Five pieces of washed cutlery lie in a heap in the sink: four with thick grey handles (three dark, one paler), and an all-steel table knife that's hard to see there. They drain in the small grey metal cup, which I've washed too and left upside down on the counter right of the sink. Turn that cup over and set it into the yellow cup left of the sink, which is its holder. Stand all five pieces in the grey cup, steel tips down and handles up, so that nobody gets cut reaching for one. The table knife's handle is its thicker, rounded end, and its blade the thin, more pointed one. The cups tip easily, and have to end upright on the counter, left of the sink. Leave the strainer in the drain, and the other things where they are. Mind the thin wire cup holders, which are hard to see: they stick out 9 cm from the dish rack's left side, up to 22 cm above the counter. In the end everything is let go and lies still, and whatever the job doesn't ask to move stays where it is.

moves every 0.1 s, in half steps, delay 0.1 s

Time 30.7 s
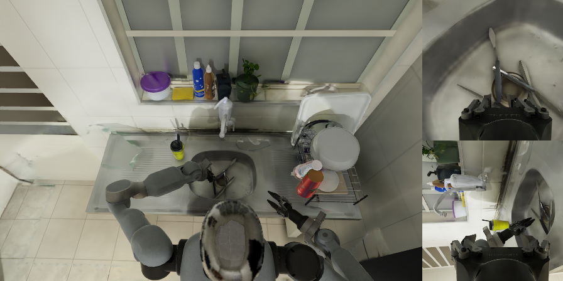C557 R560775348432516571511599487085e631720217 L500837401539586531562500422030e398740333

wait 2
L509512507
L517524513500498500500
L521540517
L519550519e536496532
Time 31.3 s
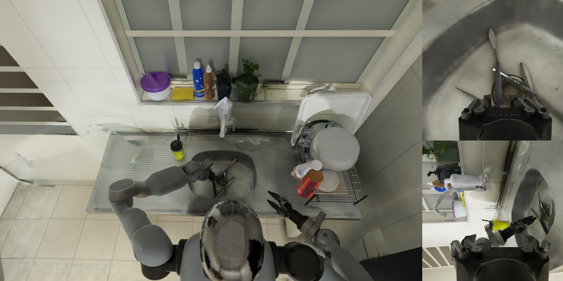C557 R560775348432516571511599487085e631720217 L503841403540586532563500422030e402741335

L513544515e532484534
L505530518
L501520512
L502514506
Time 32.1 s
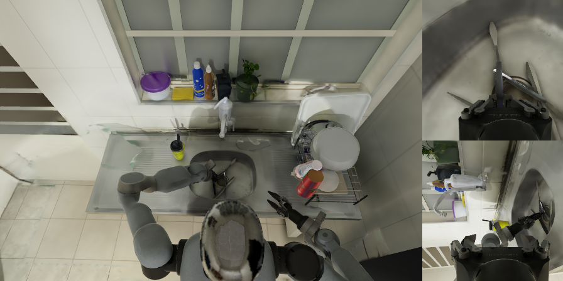C557 R560775348432516571511599487085e631720217 L506849406539587531564499423014e408739341

L500498502502500500487
L500498502502500500487
hold
hold
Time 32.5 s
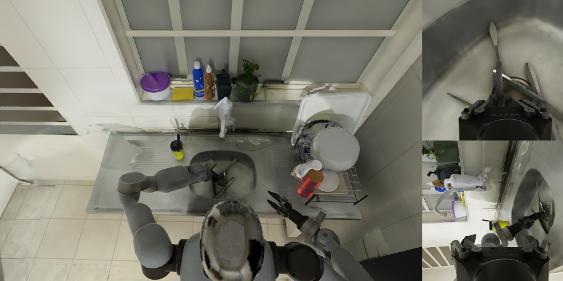C557 R560775348432516571511599487085e631720217 L506849406539586532564500423014e407738341

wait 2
L498490498
L496478496
L495448492
L495426488e474440506
L493396482e464422502
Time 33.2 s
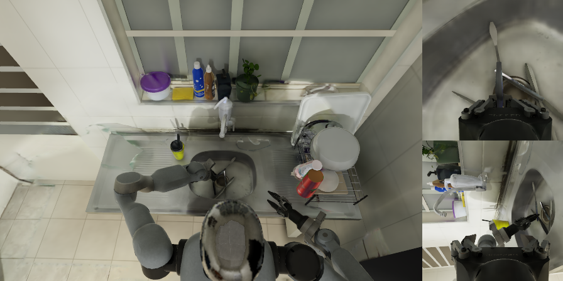C557 R560775348432516571511599487085e631720217 L504840405539586532565500424014e403733340

L486382475
L486382473504512502490
L490386477510520503490
L489402487522530506490
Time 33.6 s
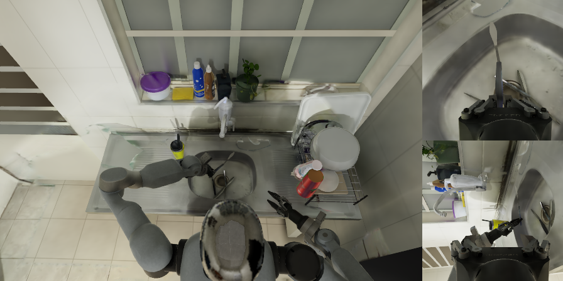C557 R560775348432516571511599487085e631720217 L499816401539586533559504420014e395718338

L489418489529540508490e471422480
L485430485529540512490e475416480
L478428494531540514490
L479432493531540516490
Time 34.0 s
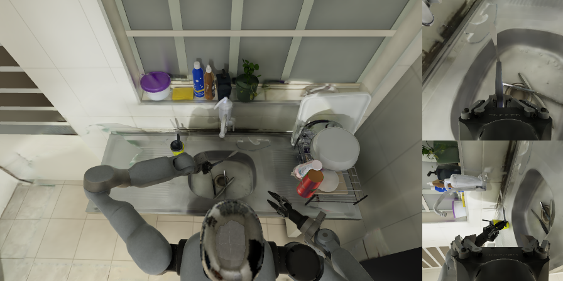C557 R560775348432516571511599487085e631720217 L495799401543581541532529410014e388704332

L476432498531538516490
L480430495531538516490
L474430498531536518490e477446457
L478430498531536518490e477452455
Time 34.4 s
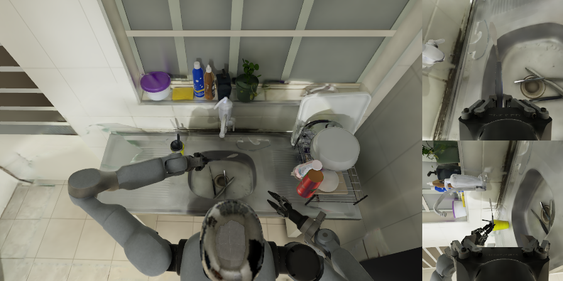C557 R560775348432516571511599487085e631720217 L490784402545575548502553415014e382695323

L476430500533534520490
L476434500533532520490
L478432498533534520490
L476432500534532522490
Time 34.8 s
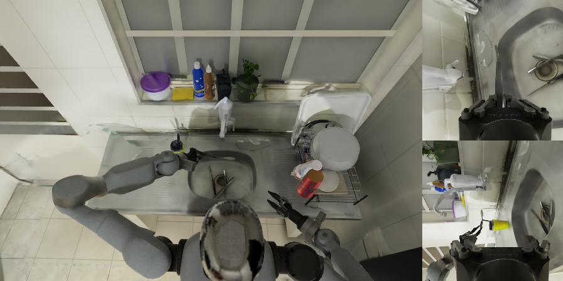C557 R560775348432516571511599487085e631720217 L485769403548568555472571436014e377689313

L474430502534530524490
L474432502534530524490
L472432504536530524490e474526446
L470436508536528524490e476532449
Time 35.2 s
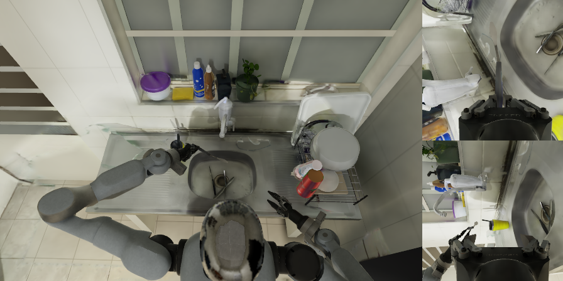C557 R560775348432516571511599487085e631720217 L479755404549562561446577466014e372690302

L471432514536526524490
L465434520536524526490
L462438525536524528490
L456442531536522528490
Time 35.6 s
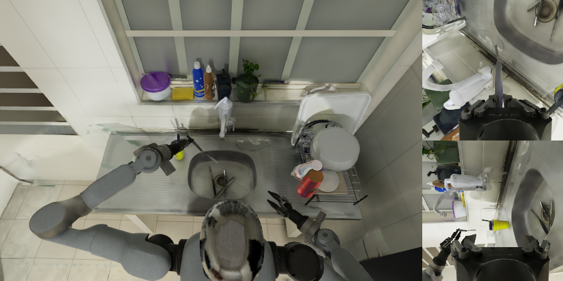C557 R560775348432516571511599487085e631720217 L472742407551554567428569499014e368696293

L452444537536522528490
L451450541536520528490
L447454548538518527490
L447464550538518529490
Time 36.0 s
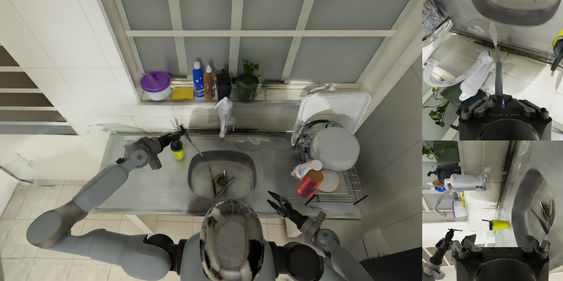C557 R560775348432516571511599487085e631720217 L463732415552546572417547530014e367699289

L443470552536516530490
L444480554534516530490
L442486558536514532490
L448494554532512528490
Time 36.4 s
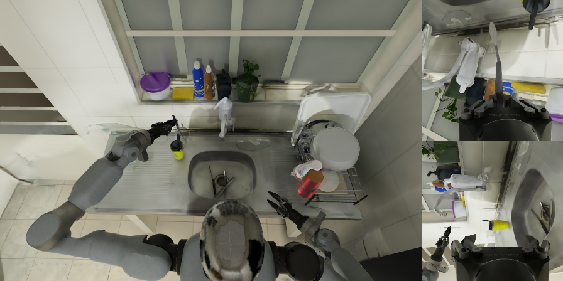C557 R560775348432516571511599487085e631720217 L452726426552536577415515551013e367701288

L455498547526510524490
L466500534517504517490e501506510
L477502522511502511490e500508506
L491500511506502504490
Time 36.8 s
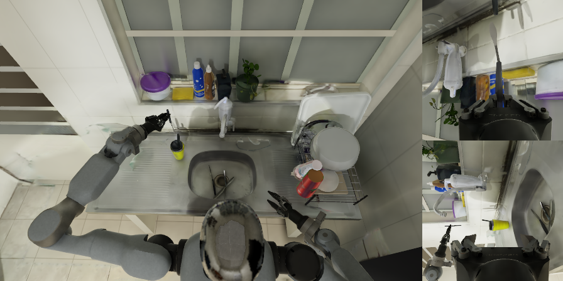C557 R560775348432516571511599487085e631720217 L445726433552532579417495556013e367700289

L496498506
hold
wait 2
L498514496
L495526492498500500490
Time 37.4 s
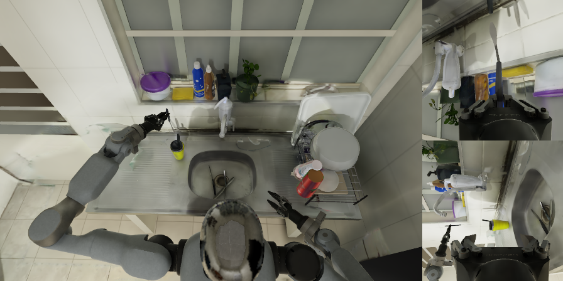C557 R560775348432516571511599487085e631720217 L445726434552531580417495556013e367701290

L495560490494500502490
L498580494492500503490
L498598502492500503490
L497598512492500503490
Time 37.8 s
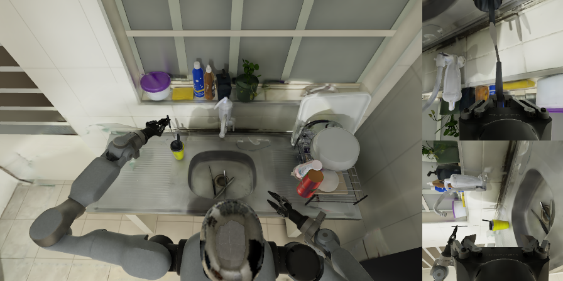C557 R560775348432516571511599487085e631720217 L444740433552535578418496556013e367701291

L495604508494500502490
L494602504
L494602500e506514526
L496594500e506518528
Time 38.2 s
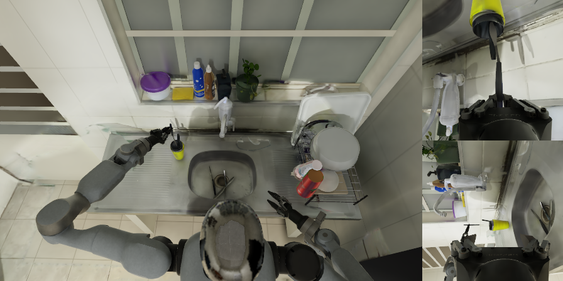C557 R560775348432516571511599487085e631720217 L444761434552537577418497557013e369700297

L496574502
L496560502
L496550502
L496548500
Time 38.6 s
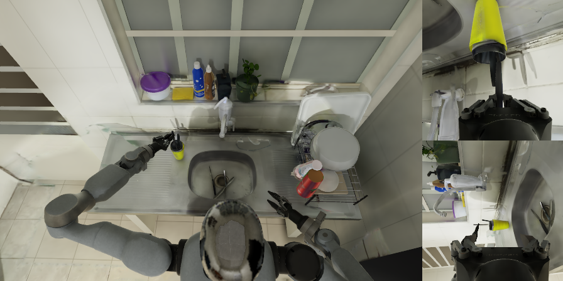C557 R560775348432516571511599487085e631720217 L444774434552537577418497557013e370703302

L496534500
L496524500
L498510502500500500527
L498504502500500500527
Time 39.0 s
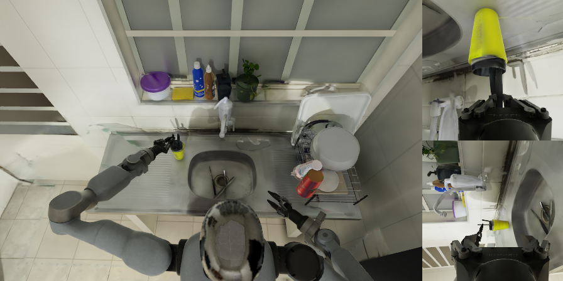C557 R560775348432516571511599487085e631720217 L444779434552537577418497557017e371703305

L498500502500500500522
L500502500500500500507
hold
hold
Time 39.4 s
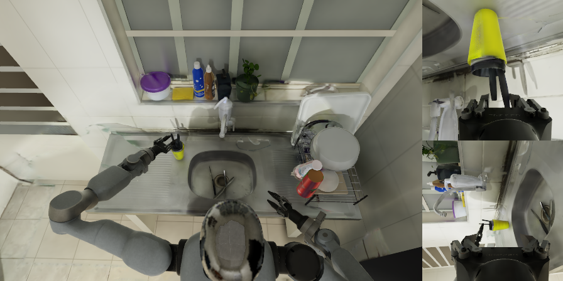C557 R560775348432516571511599487085e631720217 L444779434552537577418497557039e371703305

hold
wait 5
L489494485
L480486471
L462472438494496500500
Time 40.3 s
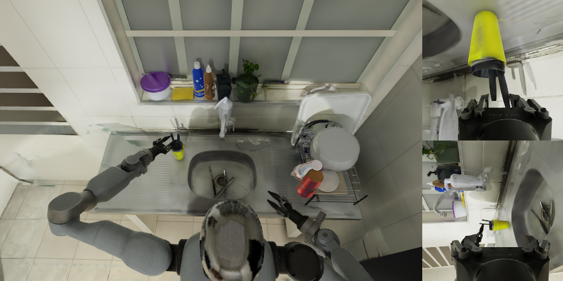C557 R560775348432516571511599487085e631720217 L440779431551538577417497556039e370704298

L452460411488494503500
L500476408480488503500
L558494418472484504500
L616516442470488504488
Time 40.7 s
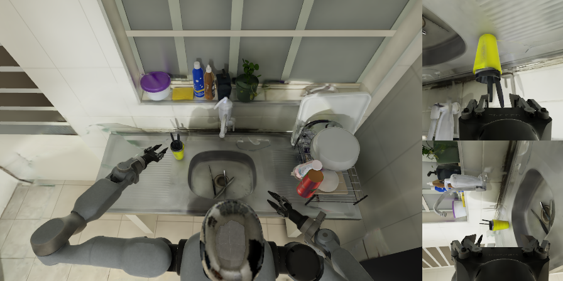C557 R560775348432516571511599487085e631720217 L437778414541553575412502547039e367706286

L633532475470486506488
L641548480468488508492
L633552481468486508500e557486660
L629552485468484508500e577504661
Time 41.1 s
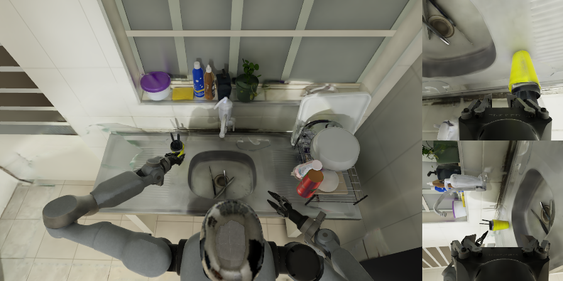C557 R560775348432516571511599487085e631720217 L462787410527571565406507532029e375701309

L629552487468484508500
L616558498470484508500
L608568503470484508500
L597580505470482508500
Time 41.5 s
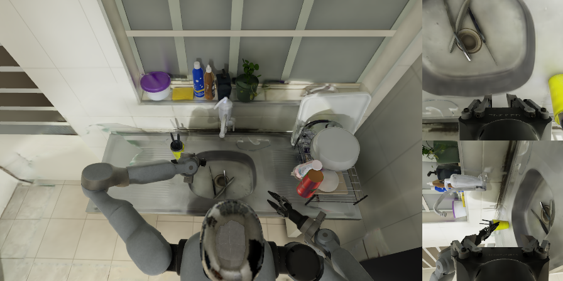C557 R560775348432516571511599487085e631720217 L488801406516587547402507519029e397704339

L593586508470480508500e628558585
L579598511468478508500e625572566
L575604511468478508500
L555596518474480508500
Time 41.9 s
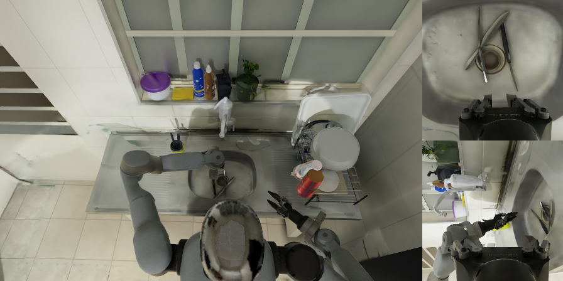C557 R560775348432516571511599487085e631720217 L507822404505596526400504504029e423714355

L547586519476482508500
L525558516484486505500
L517534515492490503500e540540499
L503514512496494500500e514524497
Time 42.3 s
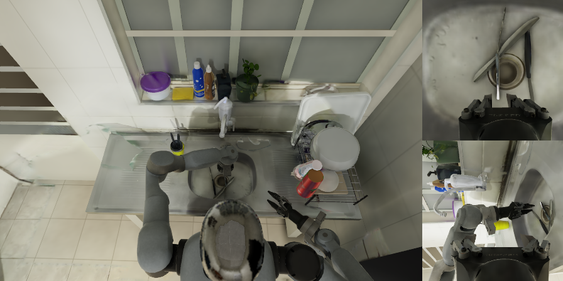C557 R560775348432516571511599487085e631720217 L514835406499599514400499494029e440723358

L504504506
L500496506
L502496504
L502496504
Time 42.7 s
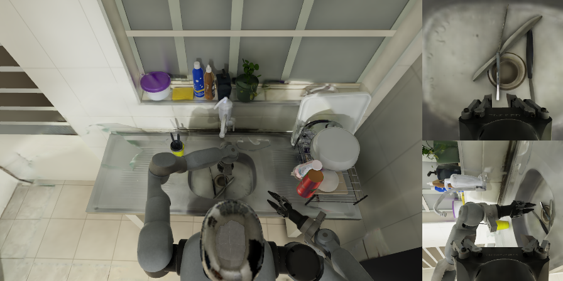C557 R560775348432516571511599487085e631720217 L514836407499599513400500494029e441726358

L502496504
L500496502
L500496502
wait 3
L502516502
L502532506
L496552506
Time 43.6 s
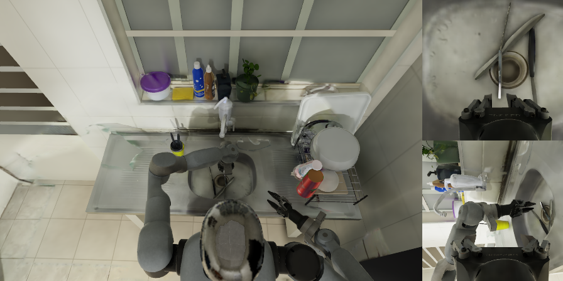C557 R560775348432516571511599487085e631720217 L516838407500599513400501494029e442727358

L493558509
L492550507
L492538505e509534491
L492524505e503530492
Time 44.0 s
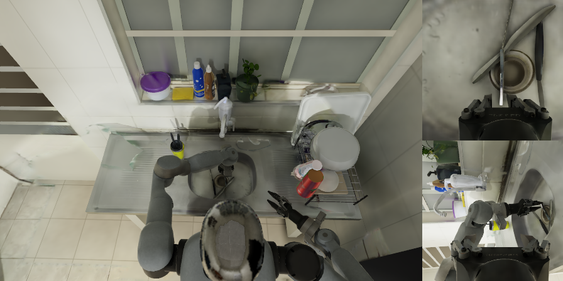C557 R560775348432516571511599487085e631720217 L515847409500599514400500494029e445732357

L496518500
L496508502500500502471
L498504500500502502471
L498504498500502502482
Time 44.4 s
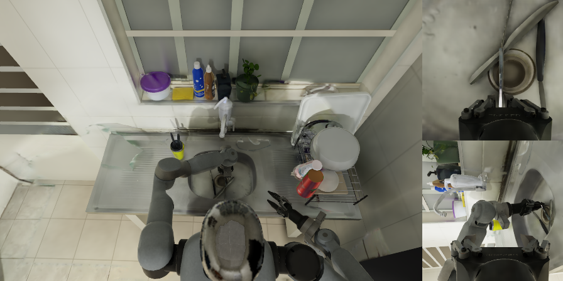C557 R560775348432516571511599487085e631720217 L515849409500599513400500494007e445735356

L496504500500500502493
L496504500500500500493
L496504500500500500493
L496504498
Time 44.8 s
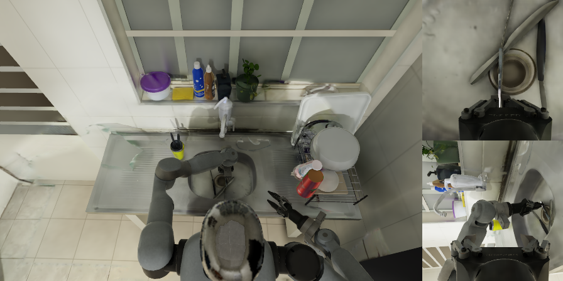C557 R560775348432516571511599487085e631720217 L515849409500599513400500494007e446735356

L498502498
hold
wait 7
L498492498
L500480498
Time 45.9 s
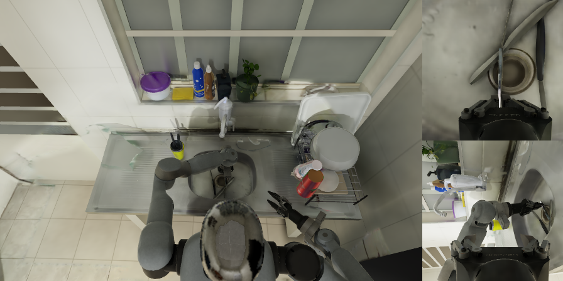C557 R560775348432516571511599487085e631720217 L514849409499599513400500494007e444734356

L504448502504500498493
L512420503508502493493
L511390507521508487493
L506374506531514482493e399458487
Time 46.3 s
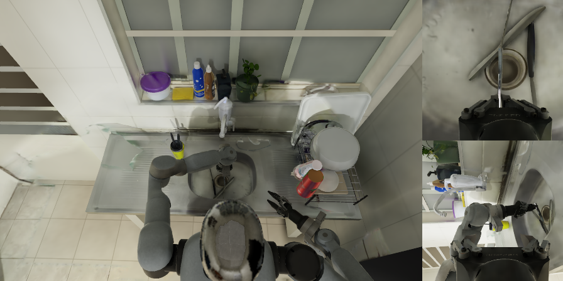C557 R560775348432516571511599487085e631720217 L512836409502598520400503495007e435729356

L498364500533518482493e388460476
L494362496533516480493
L486362503535516480493
L478364504535516482493
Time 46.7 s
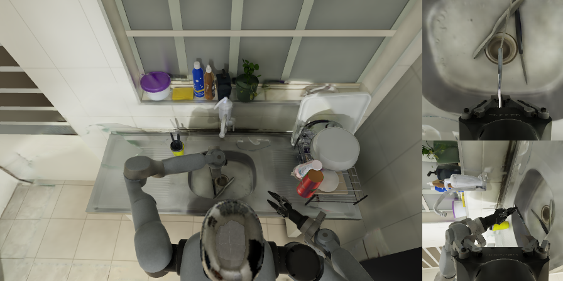C557 R560775348432516571511599487085e631720217 L506811411516589543401514507007e412720349

L476364504535516484493
L476362506537514483493
L476364506537512483494e415486428
L474364506537512483493e418494419
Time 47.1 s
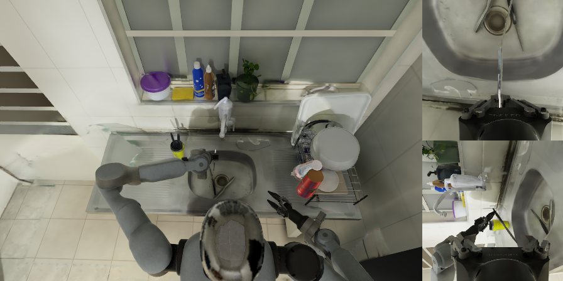C557 R560775348432516571511599487085e631720217 L499784414529573562404521521007e393713336

L472368504537512483493
L470368504537512485493
L468364508537512485493
L465362510539510485493
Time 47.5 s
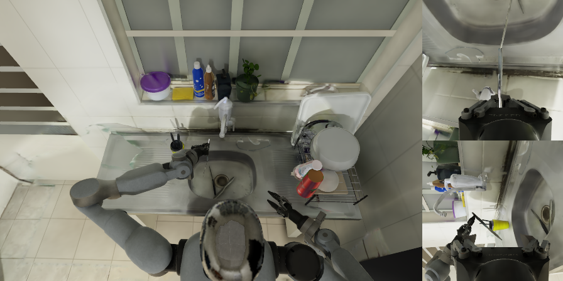C557 R560775348432516571511599487085e631720217 L491759415542551575409523535007e378711318

L453368517539508487493
L447374520539506487493e464502414
L430384531539504487493e470504416
L422398533539506487493
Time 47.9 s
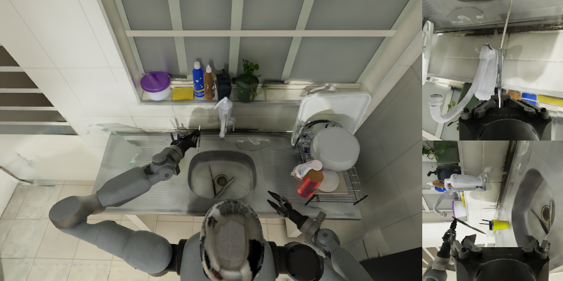C557 R560775348432516571511599487085e631720217 L480735419550524583414520546007e370710301

L403414547539502487493
L391430554539502489494
L395456553534500492493
L399474553530498492494
